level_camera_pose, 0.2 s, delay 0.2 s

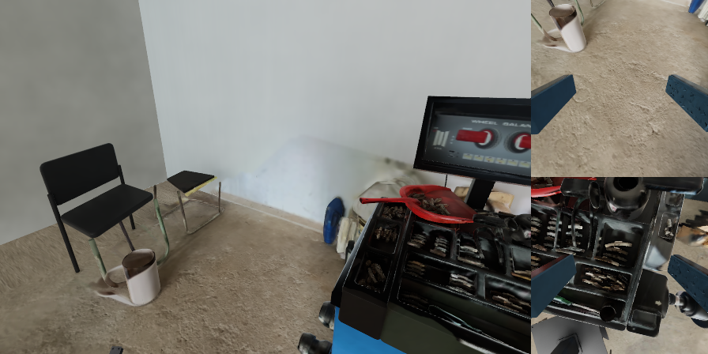R 632 282 409, 16 88 44, 94 0 -35, 94. L -399 777 486, 2 64 77, 100 1 -3, 94. Base. Head 0 23. Camera 473, 0 38 92, 100 0 0
R658571352516588544594500465094 L400694372502564577600501497094 B500500500 E500500

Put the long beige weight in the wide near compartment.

B520499522
